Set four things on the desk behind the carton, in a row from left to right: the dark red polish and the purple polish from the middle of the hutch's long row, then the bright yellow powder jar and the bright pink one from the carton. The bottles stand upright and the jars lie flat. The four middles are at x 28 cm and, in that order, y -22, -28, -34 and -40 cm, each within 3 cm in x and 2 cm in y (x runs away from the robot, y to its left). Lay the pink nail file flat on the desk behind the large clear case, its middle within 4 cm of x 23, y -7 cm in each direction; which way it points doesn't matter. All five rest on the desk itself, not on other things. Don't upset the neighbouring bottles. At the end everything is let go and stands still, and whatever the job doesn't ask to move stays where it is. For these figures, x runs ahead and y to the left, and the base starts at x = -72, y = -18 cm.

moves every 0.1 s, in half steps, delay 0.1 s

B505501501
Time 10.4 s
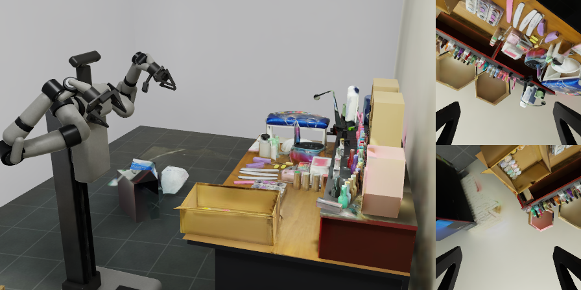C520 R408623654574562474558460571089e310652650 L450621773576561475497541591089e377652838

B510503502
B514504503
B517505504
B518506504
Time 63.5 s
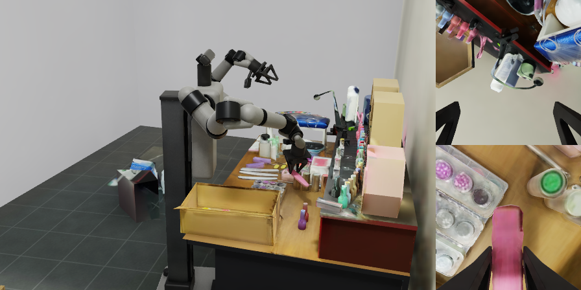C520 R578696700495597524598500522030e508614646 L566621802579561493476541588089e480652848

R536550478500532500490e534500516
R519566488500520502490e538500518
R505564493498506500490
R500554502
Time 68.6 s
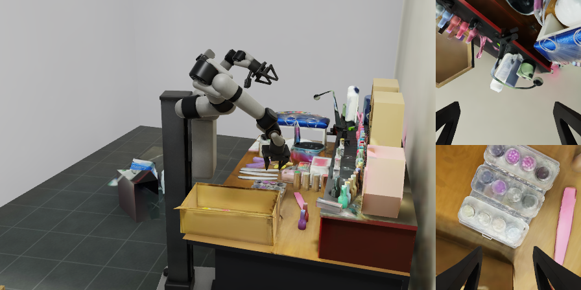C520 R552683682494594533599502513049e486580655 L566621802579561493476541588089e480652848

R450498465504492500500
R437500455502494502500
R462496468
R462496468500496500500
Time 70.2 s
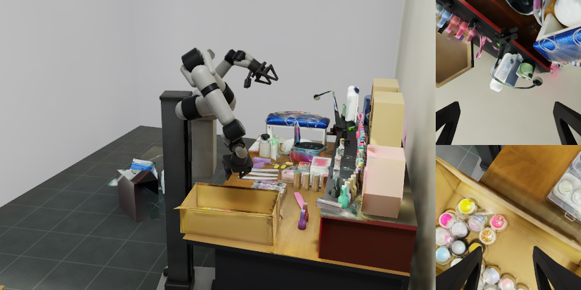C520 R512682656485590542595502530049e478573663 L566621802579561493476541588089e480652848

R447504474506492499500
R436508463504494504500
R461504478504494502500
R471514491
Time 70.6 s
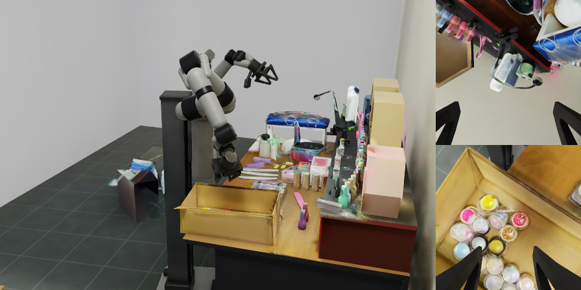C520 R501682650482588544594501535049e476576661 L566621802579561493476541588089e480652848

R468524500504496500500
R466526500
R478520498502496500500
R482516498
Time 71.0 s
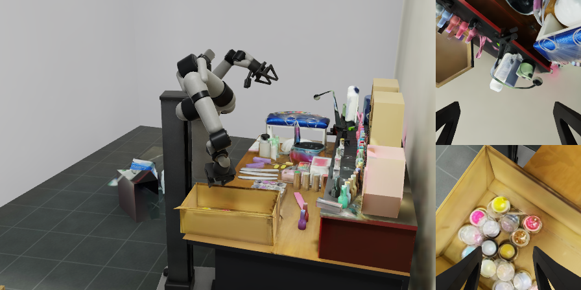C520 R495686650482587545593501537049e474578659 L566621802579561493476541588089e480652848

R488510497
R494510503
R496514504
R495516507
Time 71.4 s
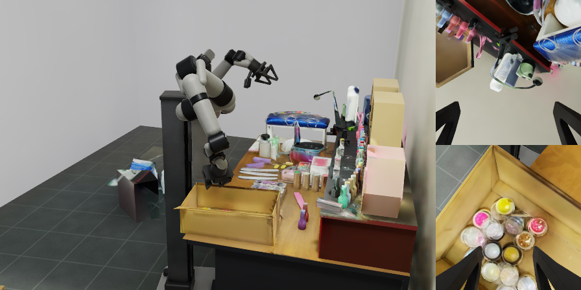C520 R493688650481587546593500537049e474579659 L566621802579561493476541588089e480652848

R497518506
R499516506
R497514508
R499508508
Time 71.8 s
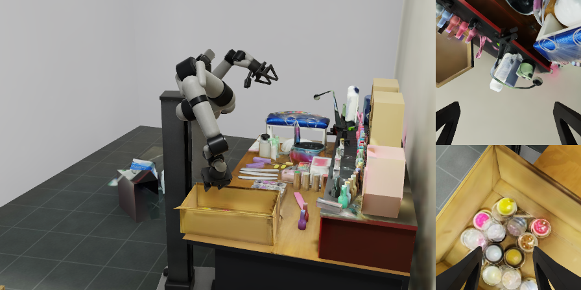C520 R492691650481587545593501537049e474580658 L566621802579561493476541588089e480652848

R501506506
R500504504
R500504504
R500504504
R500504504
R500504504
R500502504
hold
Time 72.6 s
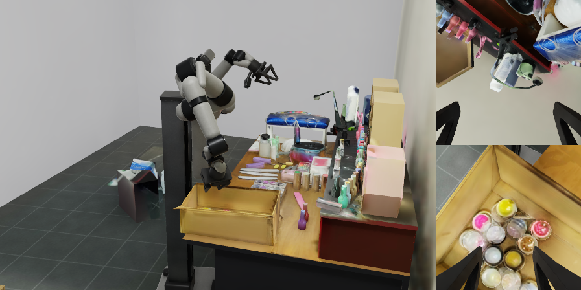C520 R492691651481587545593501537049e473581658 L566621802579561493476541588089e480652848

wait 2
R497510508500492500500
R494520515502486500500
R493536531502476500500
R492546537500470500500
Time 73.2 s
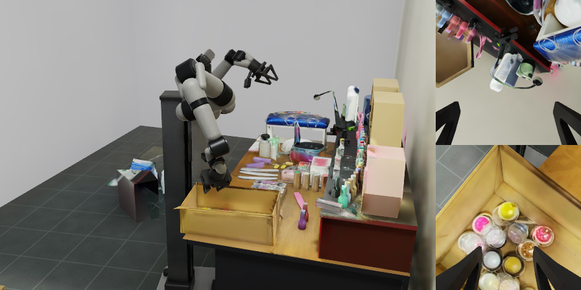C520 R491694653477587544590501544049e473582656 L566621802579561493476541588089e480652848

R489552544502472500500
R486552536502478500500
R491538525502486500500
R492532521
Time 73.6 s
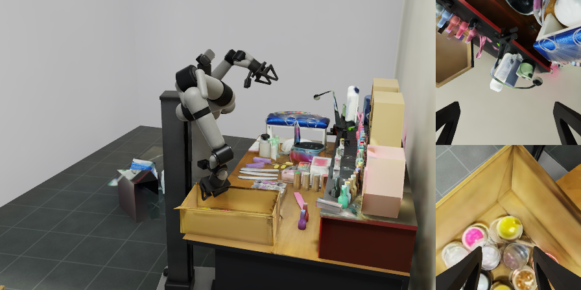C520 R489704660470587539580501559049e474587653 L566621803579561493476541588089e480652848

R488532515
R486530518
R491524513
R493518511
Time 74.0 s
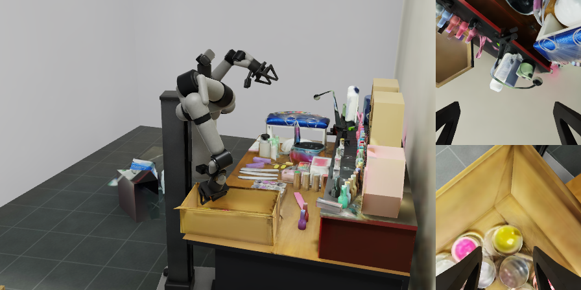C520 R487710663470587539579500561049e475590651 L566621803579561493476541588089e480652848

R495514507
R496514504
R496516502
R496516500
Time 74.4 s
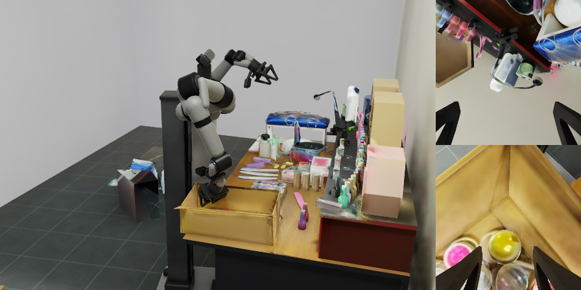C520 R487713664470587539579500561049e475592650 L566621803579561493476541588089e480652848

R494516499
R493512495
R493506493
R495504494
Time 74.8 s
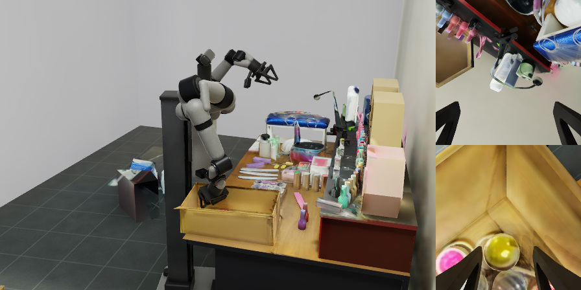C520 R487715665470587540579499561049e476594649 L566621803579561493476541588089e480652848

R495502492
R495502492
R495502492
R495502494
R495502494
R498502496
R498502496
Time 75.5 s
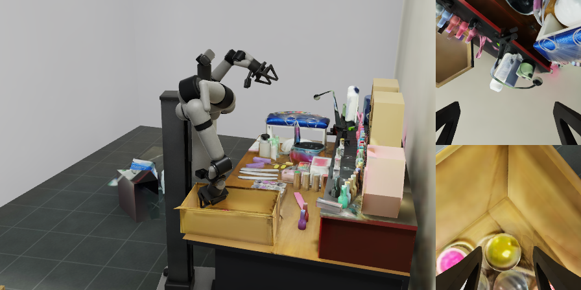C520 R487715665470587540579500561049e476594649 L566621803579561493476541588089e480652848

R498502496
R497500494
R497500494
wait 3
R498502498
R496506496
R494512497
R496516498
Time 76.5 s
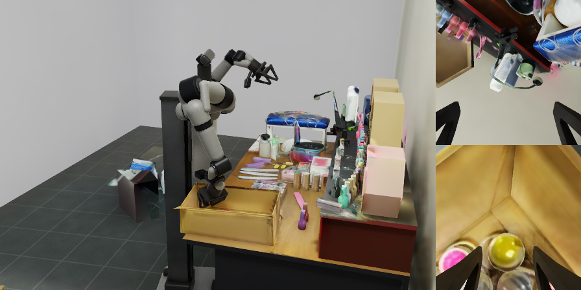C520 R486716664470587539579500561049e476595649 L566621803579561493476541588089e480652848

R496514502
R498510502
R498510502
R498510500
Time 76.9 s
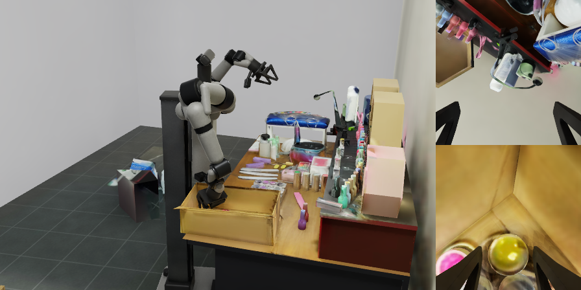C520 R486718664470587539579500561049e477596648 L566621803579561493476541588089e480652848

R498508500500500500495
R500504500500500500495
R500502502500500500491
R500500500500500500491
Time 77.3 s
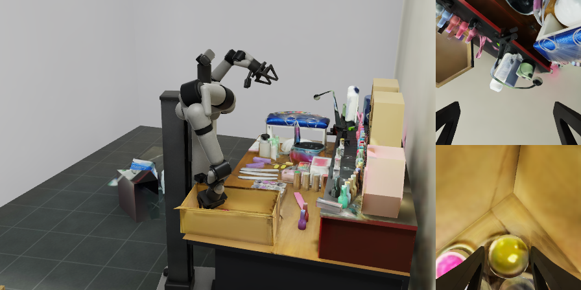C520 R486720664470587539579500561043e477597647 L566621803579561493476541588089e480652848

R500500500500500500491
R500500500500500500491
R500500500500500500495
R500500500500500500495
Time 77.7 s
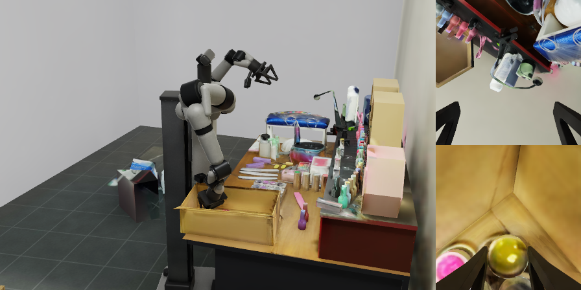C520 R486720664470587539579500561039e477597647 L566621803579561493476541588089e480652848

R500488498500500500495
R502476498500500500506
R507452493
R513432491
